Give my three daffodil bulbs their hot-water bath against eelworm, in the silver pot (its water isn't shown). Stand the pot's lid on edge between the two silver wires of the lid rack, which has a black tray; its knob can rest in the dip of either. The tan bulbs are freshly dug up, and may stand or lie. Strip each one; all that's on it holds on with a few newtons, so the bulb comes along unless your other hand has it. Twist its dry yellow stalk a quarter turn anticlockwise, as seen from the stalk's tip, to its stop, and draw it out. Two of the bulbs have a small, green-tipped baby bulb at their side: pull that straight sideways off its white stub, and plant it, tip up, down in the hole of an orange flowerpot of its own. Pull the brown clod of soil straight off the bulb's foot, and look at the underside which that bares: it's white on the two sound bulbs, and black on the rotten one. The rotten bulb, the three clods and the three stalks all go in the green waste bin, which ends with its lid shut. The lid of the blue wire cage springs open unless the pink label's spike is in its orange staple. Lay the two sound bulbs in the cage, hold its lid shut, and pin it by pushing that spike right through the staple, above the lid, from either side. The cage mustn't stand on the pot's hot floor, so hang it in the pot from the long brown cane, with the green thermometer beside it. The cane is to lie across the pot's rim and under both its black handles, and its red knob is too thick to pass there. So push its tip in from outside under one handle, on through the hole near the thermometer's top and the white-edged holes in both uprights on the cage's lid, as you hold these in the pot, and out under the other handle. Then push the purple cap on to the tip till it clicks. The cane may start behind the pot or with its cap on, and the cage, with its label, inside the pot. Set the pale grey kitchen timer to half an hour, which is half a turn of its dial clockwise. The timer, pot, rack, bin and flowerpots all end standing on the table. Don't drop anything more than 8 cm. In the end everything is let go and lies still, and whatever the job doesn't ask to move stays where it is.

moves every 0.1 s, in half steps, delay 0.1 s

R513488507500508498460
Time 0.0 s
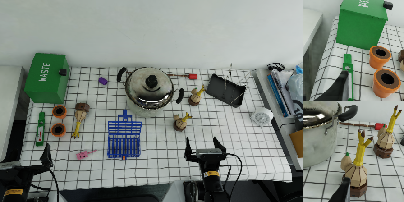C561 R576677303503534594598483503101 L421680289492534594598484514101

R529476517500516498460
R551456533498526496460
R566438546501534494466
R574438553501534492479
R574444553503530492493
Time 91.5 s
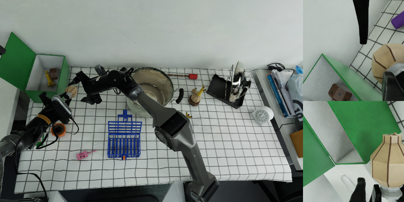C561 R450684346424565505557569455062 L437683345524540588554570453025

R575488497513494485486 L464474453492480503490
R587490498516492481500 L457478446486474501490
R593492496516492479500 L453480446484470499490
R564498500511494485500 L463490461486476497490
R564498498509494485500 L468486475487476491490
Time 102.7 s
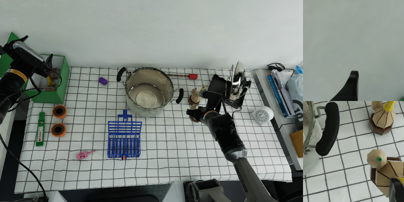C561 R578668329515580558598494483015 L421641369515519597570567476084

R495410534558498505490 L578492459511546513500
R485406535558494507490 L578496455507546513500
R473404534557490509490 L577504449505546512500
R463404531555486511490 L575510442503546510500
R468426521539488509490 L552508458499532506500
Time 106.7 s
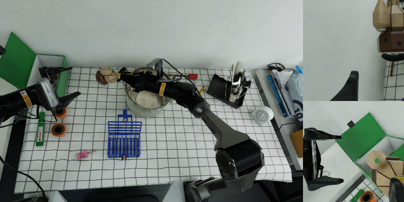C561 R493645348408520533539548579015 L455645342574523563527576441084

R474476496503490508490
R476476496503490506490
R476474496503490506490
R478472496503492508490
R484472497503494508490
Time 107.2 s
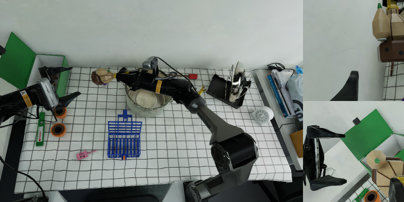C561 R490646349406520528535549580015 L455645342574523563527576441084

R488472495505496507490
R492470495505496507490
R492468495505496507490
R492468495505496507490
R494470495505498507490
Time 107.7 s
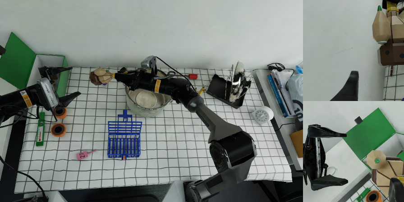C561 R488645349406519527533549581015 L455645342574523563527576441084

R496476496503498506490
R496482496
R498484498
R500488498
R500492500
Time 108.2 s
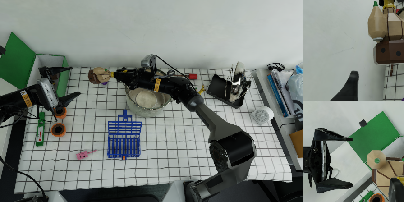C561 R488643348405517526531549582015 L455645342574523563527576441084

R502494500
R500494498
R500496498
hold
hold
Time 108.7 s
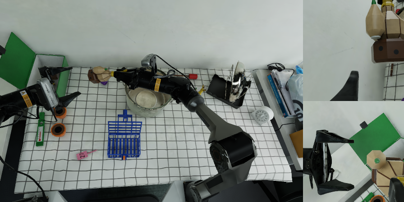C561 R488642348405516526531548582015 L455645342574523563527576441084

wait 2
L507502507
L515504513500502496500
L528508523501504494500
L539508532503504492500
L545508538505504492500
L546510542505504492500
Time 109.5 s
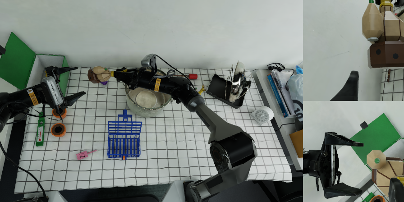C561 R488642348405516526531548582015 L459648345577521560528574438084

L544508542505502492500
L545508540505502492500
L537504533505502492500
L532504529505502494500
L522500522504500496500
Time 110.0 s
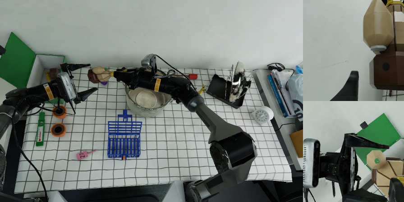C561 R488642348405516526531548582015 L468652352580516557530572437084

L517496516
L509494511
L505494508
L503494506
L503494506
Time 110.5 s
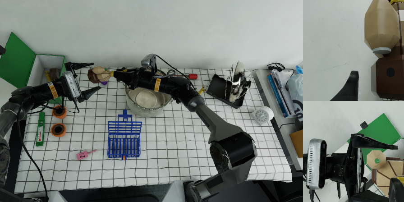C561 R488642348405516526531548582015 L470652353581515557530572437084

L503492506504500498460
L504492504504500498460
L504494504504500500460
L504496500502500500460
L504496500502500500460
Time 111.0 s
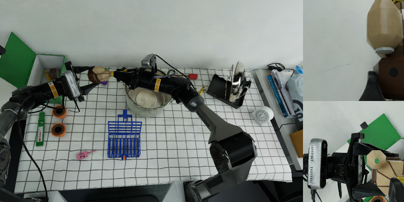C561 R488642348405516526531548582015 L470652354581515557531573438054

L502498500500500500460
R500502500500500500535
R500502500500500500535
R500502500500500500525
R500508500498500498506 L500494498
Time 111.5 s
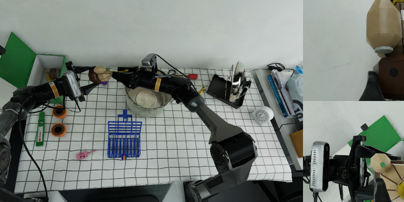C561 R488641348405515526530548582045 L471652354580515557530573438054

R500508500 L498494498
R500508502 L498494498
R500508502 L498494498
R516506497 L500496498
R533504495 L500496498
R555502487 L500496498
R574496482 L500496498
R570496482
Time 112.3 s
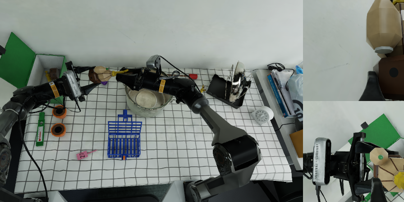C561 R493641347405516526530549582048 L471652354580515557530572438054

R560498483 L500496498
R533514487500506500528 L488484495498496496490
R515528491498512504528 L477470492495490492490
R506540472491518507514 L468458477487486487490
R506546456483524509500 L465456465479482482490
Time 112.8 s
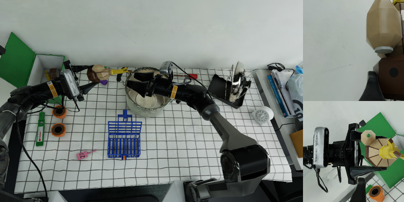C561 R501643342405515528532550580075 L469649353580514559534571438054

R506536458485522507500 L471468469479484484490
R510526451485518511500 L483476460475488486490
R515518441486516517500 L494482453471492487490
R518516435486516519500 L501486448469494489490
R514502431490512523500 L507490446469496487490
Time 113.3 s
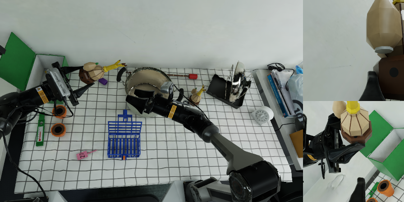C561 R503650330408511538536562570075 L466640344577513562545557431054

R508490426494508528500 L511496447469496485490
R507482426498506528500 L513500449471496485490
R500476430498502528500 L517500449468496481490
R498472434498498526500 L521500450466494475490
R498478458498498518500 L520504456462494473490
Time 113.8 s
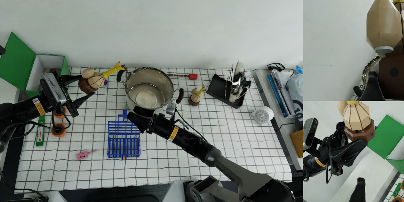C561 R503648314409497541527571565075 L469637332579515560552537423054

R500488480501500508500 L519510462462494471490
R502496496 L521514472460494470490
L520518476460494470490
L524524478460496472490
L526528480460498472490
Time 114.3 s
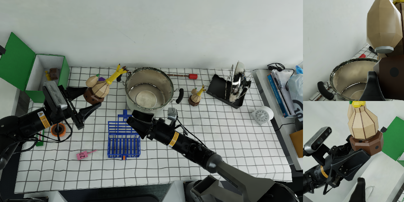C561 R503646310409493541523573565075 L475639323581514556556505417054

L528534480458500476490
L528538480460502478490
L519530490471500485490
L517528491475500490490
L517530493476500494490
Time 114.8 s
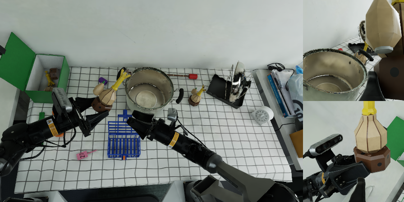C561 R503646310409493541523572565075 L481644317585515550552476418054

L517532493476500494490
L512532497478500496490
L508530501484498497490
L508528501486498499490
L508530501486500499490
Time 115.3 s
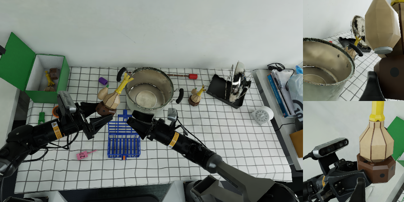C561 R503646310409492541523572565075 L485647314587516546549464420054

L508530501484500501490
L508530501484500499490
L506526501488500501490
L504524502492498501490
L502520504494498501490
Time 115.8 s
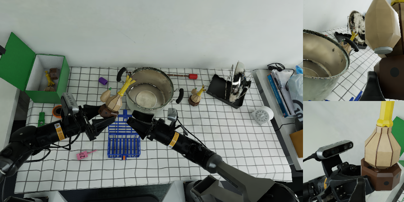C561 R503646310409492541523572565075 L487649313588517544547458422054

L499520506496498504490
L497518508496496504490
L497518508496496504490
L497516506
L500510504
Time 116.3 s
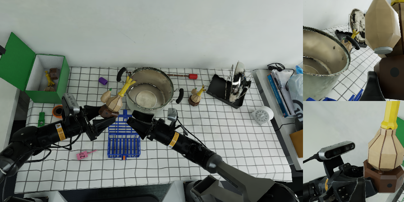C561 R503646310409492541523572565075 L487650313588519544548457423054

L500504502
hold
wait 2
R490496505498500502500
R479494512
R460490523496502502500
